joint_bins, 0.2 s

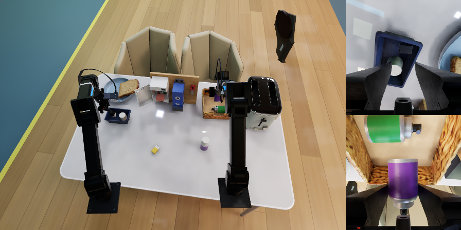R joints -1 143 99 -14 0 3, 567 -313 118, 49 -7 -87, 12 99 -1, 47. L joints 14 168 147 -69 12 97, 518 356 104, 2 -17 -99, 99 10 0, 38. Camera -191 -28 1101, 54 0 -84, -4 -100 -3

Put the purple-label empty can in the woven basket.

120 150 172 94 121 120 6 128 128 128 128 128 128 118
